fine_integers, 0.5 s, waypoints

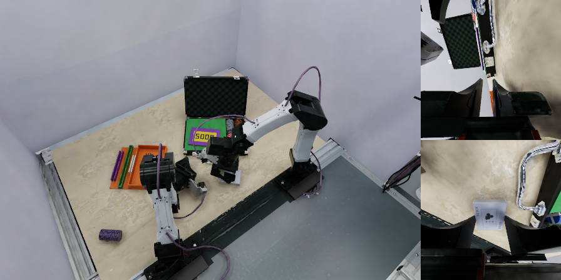R 164 -63 28, 17 17 -97, 70 -71 0, 72. L 307 59 44, 37 -90 -24, -9 22 -97, 22. Camera -248 336 980, 50 -36 -78, -58 -82 1
16401,-6309,2797,-28034,-11528,-3330,7178,30709,5859,4436,-4474,22571,-17650,2235

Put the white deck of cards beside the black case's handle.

17027,-5545,2832,-28032,-11385,-3718,5598,30707,5857,4461,-4471,22575,-17647,2250
